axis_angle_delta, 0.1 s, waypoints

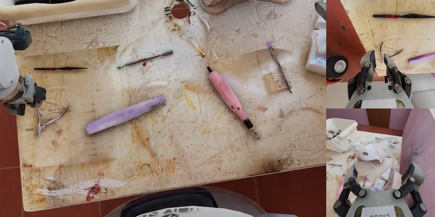R 455 -344 194, 93 25 -29, 26 -97 -1, 126. L 393 262 34, 0 1 -100, -13 -99 -1, 21. Camera 143 -20 859, 23 2 -97, -15 -99 -6

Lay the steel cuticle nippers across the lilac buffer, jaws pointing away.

left position: 0.1 0.0 0.0; rotation: -0.26 -0.88 -0.40 0.6; gripper: 2.1
